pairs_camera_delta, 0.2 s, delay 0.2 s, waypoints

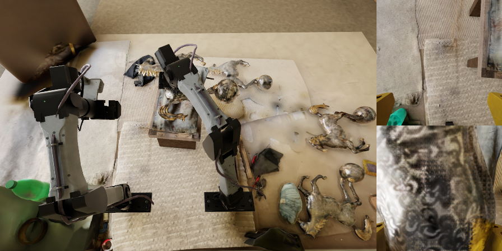R -51 -176 809, -5 -8 100, 100 5 5, 85. L -308 -54 678, 1 -1 100, 100 0 -1, 94. Camera 1026, -1 -47 -88

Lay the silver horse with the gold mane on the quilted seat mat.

R: position x=+73 y=-19 z=+15 rotation rx=-0.1 ry=+3.2 rz=+3.7 grip=-41 | L: position x=+0 y=+0 z=+0 rotation rx=+0.1 ry=+0.0 rz=+0.0 grip=+1
